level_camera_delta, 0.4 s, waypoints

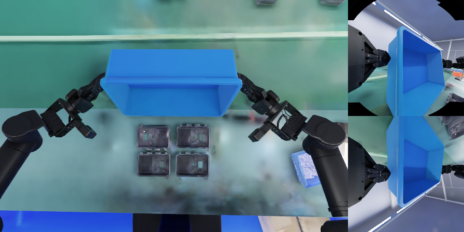R 192 684 185, -73 3 69, 9 -99 14, 0. L -243 684 190, 74 4 67, 8 99 -14, 0. Camera 881, -3 100 7, 100 3 0

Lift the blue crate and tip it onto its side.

R490500473513495496500 L513498473513505503500
